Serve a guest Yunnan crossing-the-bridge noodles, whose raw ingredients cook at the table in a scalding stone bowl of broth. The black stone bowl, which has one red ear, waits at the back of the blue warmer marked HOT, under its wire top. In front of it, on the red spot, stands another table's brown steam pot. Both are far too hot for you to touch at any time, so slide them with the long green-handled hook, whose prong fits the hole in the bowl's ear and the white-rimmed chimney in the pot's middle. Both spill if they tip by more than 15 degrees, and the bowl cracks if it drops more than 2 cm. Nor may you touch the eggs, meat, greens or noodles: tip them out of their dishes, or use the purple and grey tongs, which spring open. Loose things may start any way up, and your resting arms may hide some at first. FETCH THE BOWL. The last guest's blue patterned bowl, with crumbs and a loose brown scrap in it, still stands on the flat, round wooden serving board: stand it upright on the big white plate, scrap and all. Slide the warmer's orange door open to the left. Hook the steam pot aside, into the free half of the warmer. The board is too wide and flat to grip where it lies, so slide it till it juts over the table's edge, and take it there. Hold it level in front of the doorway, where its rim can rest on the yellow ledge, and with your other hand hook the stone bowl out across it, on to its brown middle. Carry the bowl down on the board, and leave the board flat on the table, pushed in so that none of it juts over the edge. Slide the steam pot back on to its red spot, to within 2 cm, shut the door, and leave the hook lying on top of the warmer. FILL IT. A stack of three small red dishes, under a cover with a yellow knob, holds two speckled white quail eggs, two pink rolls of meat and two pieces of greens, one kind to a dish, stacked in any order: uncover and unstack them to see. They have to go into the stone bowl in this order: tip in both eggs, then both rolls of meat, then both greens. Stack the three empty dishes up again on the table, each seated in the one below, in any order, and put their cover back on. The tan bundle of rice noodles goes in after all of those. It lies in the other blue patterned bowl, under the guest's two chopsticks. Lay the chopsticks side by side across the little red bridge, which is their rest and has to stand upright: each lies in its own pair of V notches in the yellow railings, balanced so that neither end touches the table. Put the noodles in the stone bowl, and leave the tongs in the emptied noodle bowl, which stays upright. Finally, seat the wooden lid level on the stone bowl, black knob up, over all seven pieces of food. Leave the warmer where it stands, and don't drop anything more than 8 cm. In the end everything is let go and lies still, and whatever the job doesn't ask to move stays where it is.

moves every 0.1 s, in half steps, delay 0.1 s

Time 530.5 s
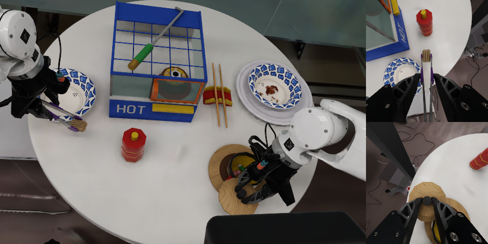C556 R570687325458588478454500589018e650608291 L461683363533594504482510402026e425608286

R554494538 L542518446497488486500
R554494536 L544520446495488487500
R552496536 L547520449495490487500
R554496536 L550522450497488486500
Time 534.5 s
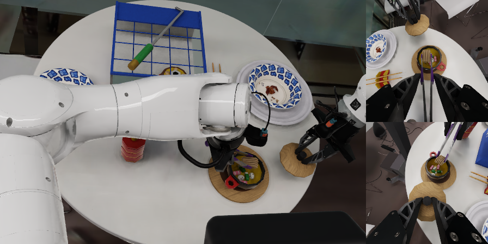C556 R610687352458588479454500589018e650603294 L566683348545589512487520403026e467613316

L508506499e509482507
L499504503
Re499490504 L498504501
Re499490504
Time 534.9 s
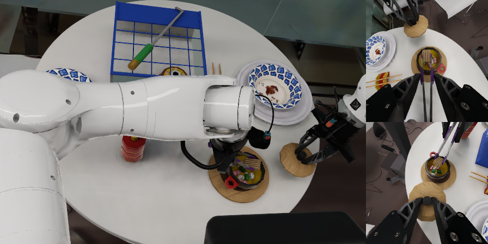C556 R610687352458588479454499589018e650603294 L568684348544589512485520403026e469611317

hold
hold
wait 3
L500516500
L501528502
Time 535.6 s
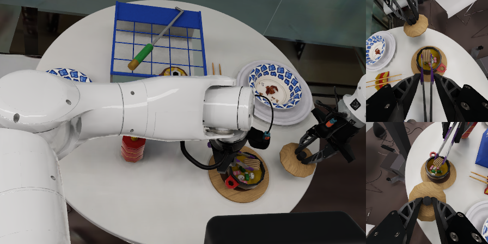C556 R610687352458588479454500589018e649602294 L568684348544589512485521403026e469611317

L498526501
L498520501
L500520500
L499520498e505494502
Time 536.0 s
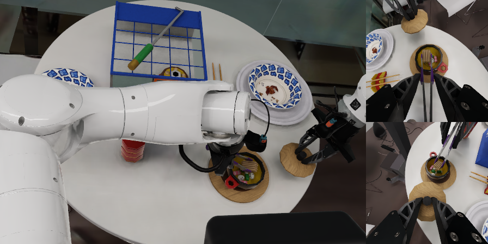C556 R610687352458588479454500589018e649602294 L568689348544589512485521403026e470613316

L500518500e503490503
L497510503
L498510501
L500512500
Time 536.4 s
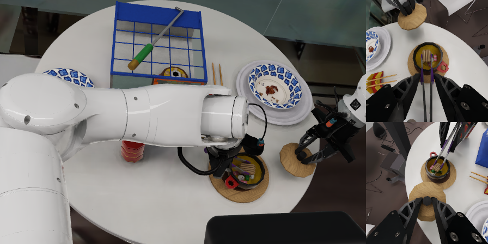C556 R610687352458588479454500589018e649602294 L568692348544589512485520403026e470613317

L499516498
L500510500
Le501492502
hold
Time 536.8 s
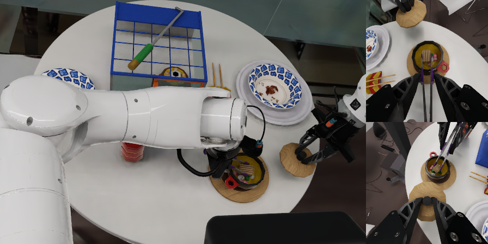C556 R610687352458588479454500589018e649602294 L568694348544589512485520403026e471613317

hold
hold
hold
L500500500502500499514
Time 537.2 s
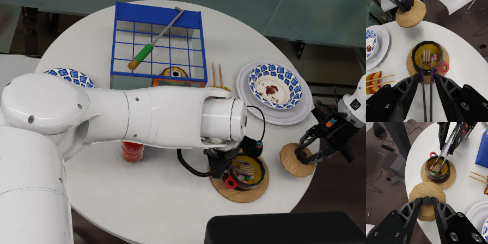C556 R610687352458588479454500589018e649602294 L568694348544589512485520403026e471613317

L500500500502500499507
hold
hold
hold
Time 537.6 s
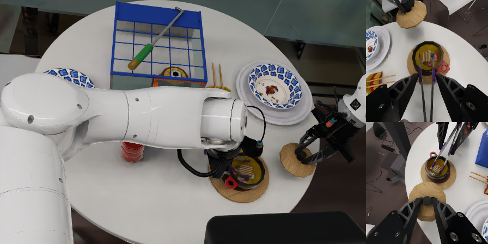C556 R610687352458588479454500589018e649602294 L568694348545589513485521403034e470612317

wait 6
L484474497
L469450496
L456446495495498491500
L446458488487496483500
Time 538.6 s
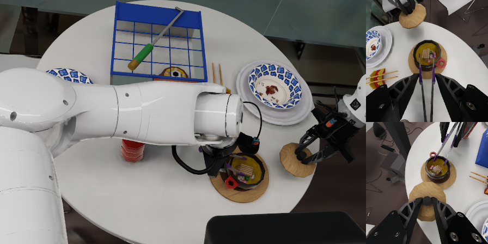C556 R610687352458588479454500589018e649602294 L563689347545588512486520403034e465610316

L436466487485494482500
L464476494491498488500e453484481
L461490493495498491500e456488480
L443498485491498488500
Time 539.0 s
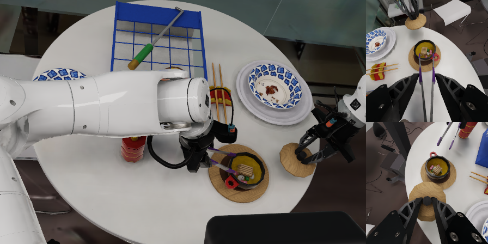C556 R610687352458588479454500589018e649602294 L553683345554584506490514401034e451607310

L426502484487496488500
L455502487490496491500
R478498497 L455508487489494500500
R455498493e495488510 L444516482485494505500
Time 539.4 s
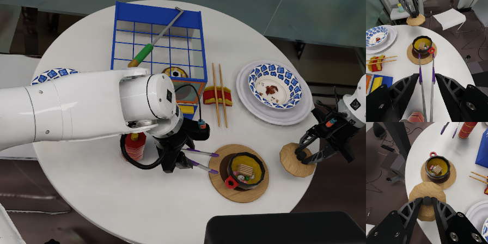C556 R610687352458588479455500589018e649602294 L541683343559581502493508401034e441607304

R441500490e494488513 L431520485484490508500
R462500490 L455510493491492505500
R462500490 L456514491491494505500
R452502492 L446520486488494507500
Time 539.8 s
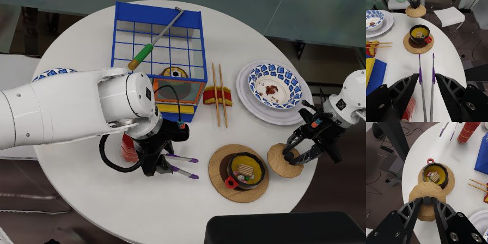C556 R601687351458588479455500589018e649601296 L530687340555583498499498400034e436606300

R441502490 L431526487484490510500
R461502491 L453516494489494506500
R465502492 L455516493491494505500
R459504492 L442520492488492509500
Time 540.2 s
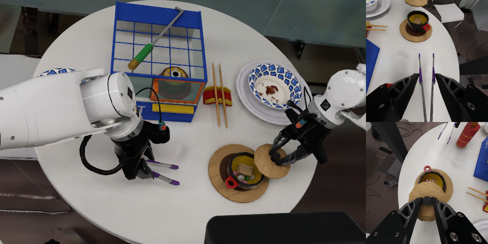C556 R592687349458588479455499589018e647601298 L519691337552585493504489401034e433606296

R452506490 L429526492486490509500
R467504491 L452518498491494505500
R469506492 L452514503490494508500
R465510492 L439512503486492509500
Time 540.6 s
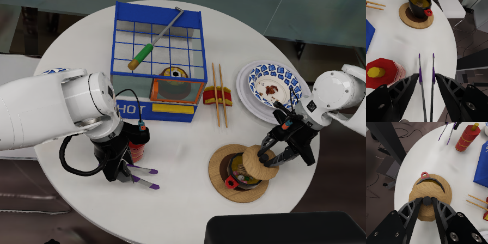C556 R584688348458588479455499589018e646601300 L508695335547587488509481402034e430605294

R459512487 L426514508484490510500e493502492
R473510491 L449510506490492508500e495504493
R487504494 L454502515501488502500
R497502497 L442496521506484500500
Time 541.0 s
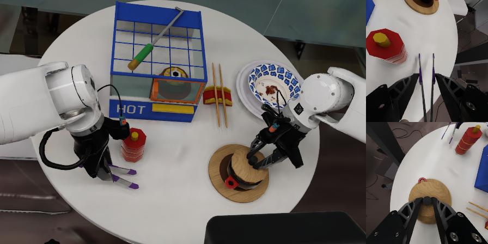C556 R578690347458588479454499589018e644602303 L496698336543589484517474405034e429605292

L437498525506480500500
L444490533512480498500
L444482540516478496500
L450482533514480497500
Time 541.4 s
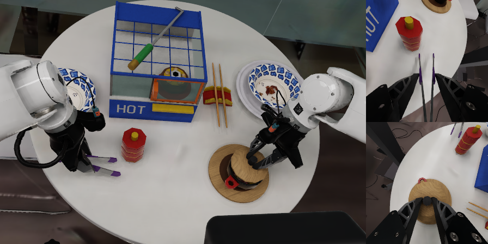C556 R578690347458588479454499589018e644602303 L483697342545589496530481406034e424604285

L459478539513480495500
L460472547515480495500
L454470549516478496500
L455474553516478496500
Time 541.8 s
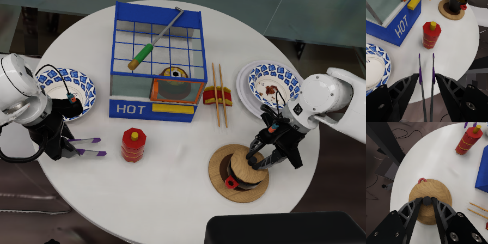C556 R578690347458588479454499589018e644602303 L473693350547588512543489410034e420603278

L457478558518478496500
L462484552516480496500
L462492554515478495500
L463498561515476495500
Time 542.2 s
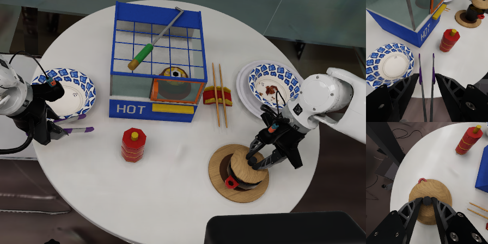C556 R578690347458588479454500589018e644602303 L465689361546584529556498417034e419603275

L465502551513480495500
L475510554507486495500
L475520560502488495500
L476522562502490495500e523530540
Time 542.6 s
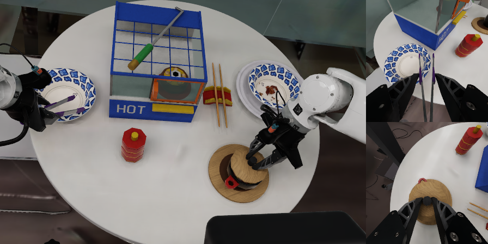C556 R578690347458588479454500589018e644602303 L458691372544580541567502425034e420605277

L480516544502492495500e518526525
L488516536502492495500
L491520533501494497500
L494520530501496497500
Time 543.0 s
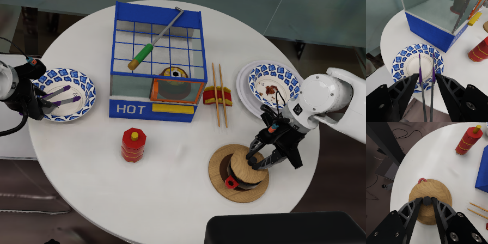C556 R578690347458588479454500589018e644602303 L455695381544578544571501429034e424610283

L494514525501496497500
L495510521
L498508518501496497500
L499506515
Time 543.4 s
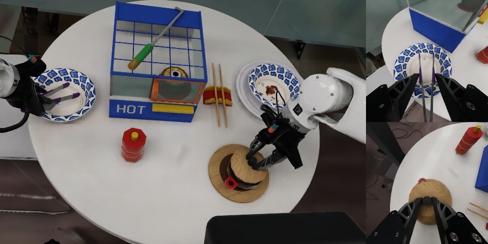C556 R578690347458588479454500589018e644602303 L453698386543578546572500431034e427612287

L500506513
L500504513
L500504511501498497500
L498504511
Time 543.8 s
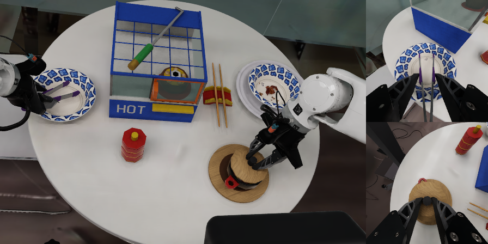C556 R578690347458588479454500589018e644602303 L453700388543577546573500432034e429614289

L501502508
L502498506
L503498503
L503498503
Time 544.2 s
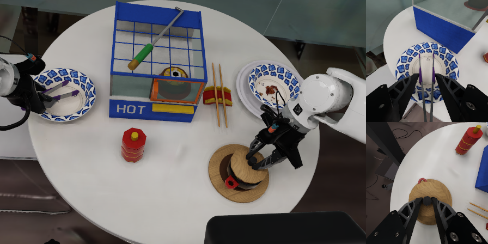C556 R578690347458588479454500589018e644602303 L452701389543577547574500432034e430614290

L503498503
L503496503
L503496503
L503496503
L503496503
L503496503
L503496503
L503498503
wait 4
R503508501 L502506499496498501500
R504514501 L503512497493496505500
R504512501 L503510497495498504500
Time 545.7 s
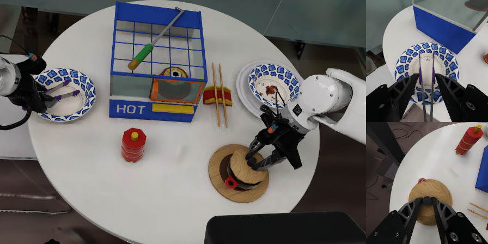C556 R578691346458588479454500589018e644602303 L453701389542578546574499433034e430615291

R503510501 L503510497
R503512501 L499512498
R503514501 L499516496
R503512503 L499516496
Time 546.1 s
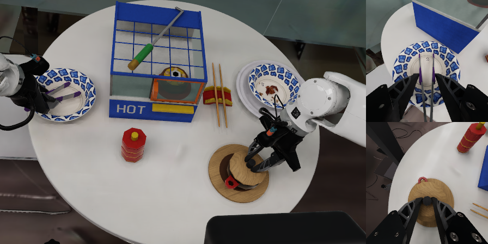C556 R578693346458588479454500589018e644603303 L453703389541579546575499433034e431615292

R503510503 L499516496
R503506501 L499510496
L499508496
L499504498
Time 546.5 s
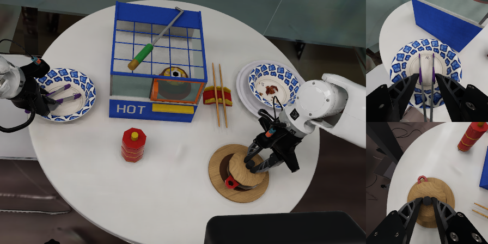C556 R578694346458588479454500589018e644603304 L453705389541579545575499433034e432616292

L499504496
L499504496
L499504496
L497504497
L497504497
L497504499
L499504498
L501502497
L501502497
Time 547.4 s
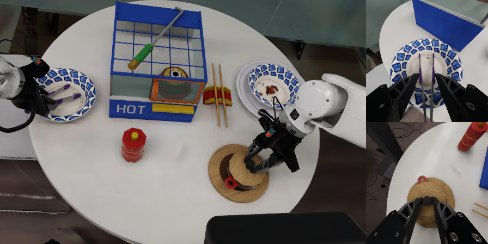C556 R578694346458588479454500589018e644603304 L453705389541579545575499433034e432616292

hold
L497502497
L497502497
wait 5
R503500501500500500522 L500502500500500500514
R503500501500500500522 L500504500500500500514
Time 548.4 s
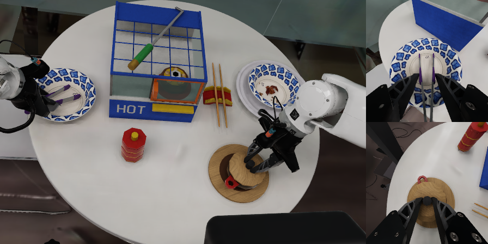C556 R579695346458588479454499589022e644603304 L453705388541579545575499433037e432616292

R500500500500500500513 L500502500500500500508
hold
hold
hold
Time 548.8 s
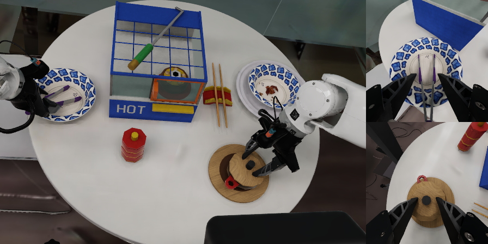C556 R579695347458588479454499589039e644603303 L453705388541579545575499433047e431616292

R500476500 L503474501
R500452500 L503450501
R512438509 L495432498
R525440510 L492430490
R540452517 L480438473
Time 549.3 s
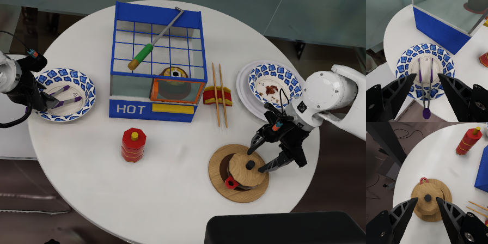C556 R581686347459588478454500589039e645601302 L453696387541580545575499434047e428612288

R545466520 L476452464
R545474520 L476464464
R526482512 L489476483
R521486510 L491480486
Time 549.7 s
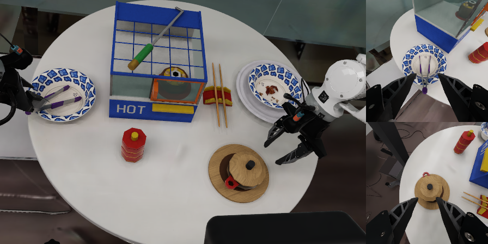C556 R589680349459588478454500589039e647599298 L448688380541579545575499434047e422607280

R522486509 L489480483
R523484511 L485480482
R518486508 L489482487
R515488507 L492486490
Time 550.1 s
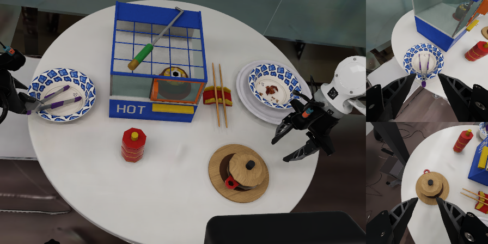C556 R593678351459588478454500589039e648599297 L446685376541579545575499433047e420605276

R514490508 L493488494
R511490507e500486500 L493488494
R508490505e500486500 L493488494
R510492505 L493488494
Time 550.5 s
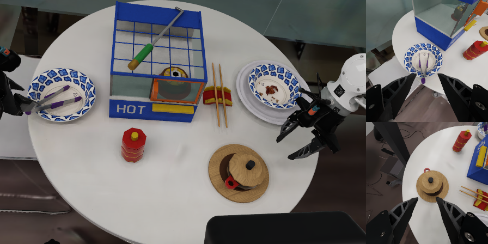C556 R596677352458588479454500589039e648598297 L445683374541579545575499433047e419604274

R508492505 L494488496
R506494504 L496490499
R501494504 L498494501
R501496502 L499496503
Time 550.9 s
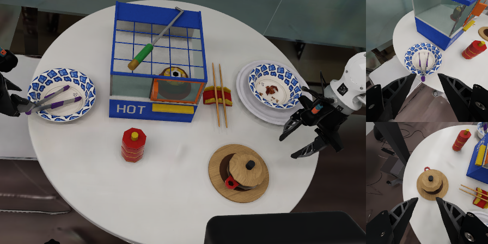C556 R597676352459588479454500589039e648597297 L444682373541579545575499433047e418604273

R501496502 L497496503
R498496501 L497496503
R498496501 L499496503
R499496503 L499496503
R501496502 L499496503
R498496501 L499496503
R498496501 L499496503
R498496501 L499496503
R499496503 L499498503
R501496502
hold
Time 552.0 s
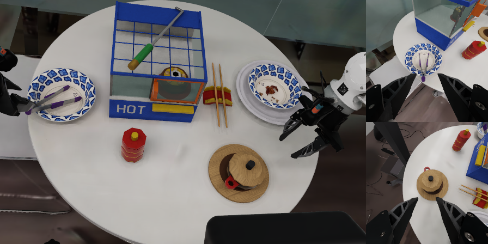C556 R597676352458588479454500589039e648597297 L444682373541579545575499433047e418603272

hold
hold
hold
hold
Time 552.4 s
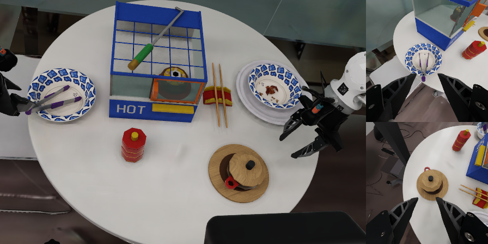C556 R597676352458588479454500589039e648597297 L444682373541579545575499433047e418603272

hold
hold
hold
hold
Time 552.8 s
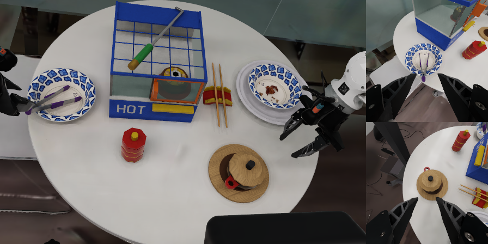C556 R597676352458588479454500589039e648597297 L444682373541579545575499433047e418604272

hold
hold
hold
hold
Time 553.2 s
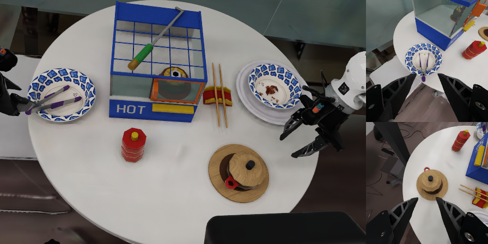C556 R597676352458588479454500589039e648597297 L444682373541579545575499433047e418604272

done
